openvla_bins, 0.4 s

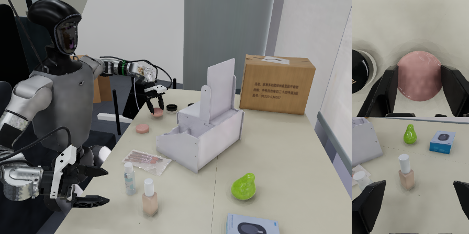R -163 158 593, 91 15 38, 25 53 -81, 80. L -82 -28 1173, 28 96 9, -78 28 -56, 45. Camera 566, 0 -88 -48

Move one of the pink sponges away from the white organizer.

128 128 128 128 128 128 255 121 142 138 129 117 122 111
